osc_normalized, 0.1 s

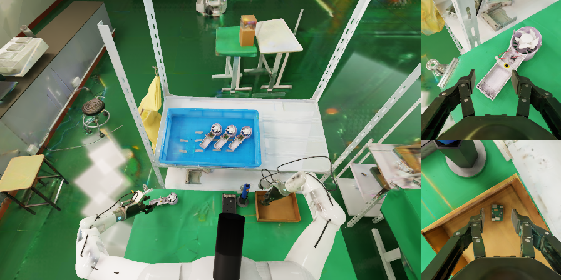R 485 -290 50, 17 26 -95, 83 -55 0, 44. L 483 383 60, 59 -45 -67, -61 -79 0, 59. Camera -78 49 1335, 63 -1 -78, -1 -100 1

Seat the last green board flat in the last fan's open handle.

[0.005, 0.002, -0.033, 0.002, -0.003, -0.012, 0.33, 0.001, 0.000, -0.045, 0.000, 0.000, 0.000, -0.83]
